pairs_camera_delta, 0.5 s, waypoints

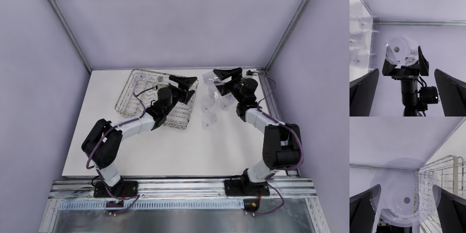R 202 -191 920, -40 -75 53, 19 49 85, 81. L 81 -143 876, 53 -71 47, 4 -53 -85, 84. Camera 948, -2 -51 -86

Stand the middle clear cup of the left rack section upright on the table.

R: position x=+52 y=+100 z=-12 rotation rx=+4.0 ry=+38.0 rz=-21.8 grip=-20 | L: position x=-112 y=-53 z=+69 rotation rx=-7.0 ry=-39.0 rz=+4.0 grip=-1
